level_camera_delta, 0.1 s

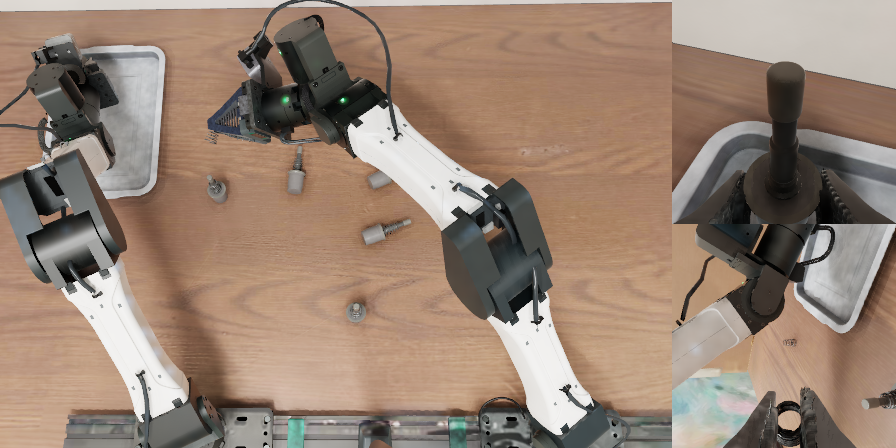R -184 709 391, -92 39 -2, 37 90 25, 14. L -469 839 578, -28 37 89, 95 -1 31, 26. Camera 888, -2 95 32, 100 2 0

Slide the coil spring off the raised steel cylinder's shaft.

R500500500500500500486 L490506502500495501474
